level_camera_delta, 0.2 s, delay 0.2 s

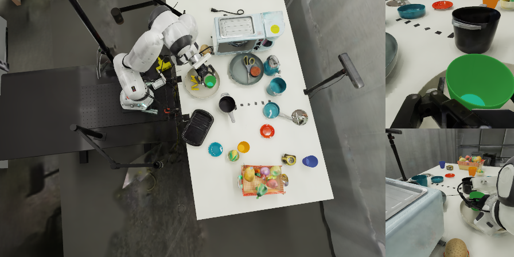R 125 1391 563, 60 41 -69, -75 1 -66, 81. Camera 1449, 0 99 17, 100 0 0

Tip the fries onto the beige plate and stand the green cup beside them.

R491492507500500500506
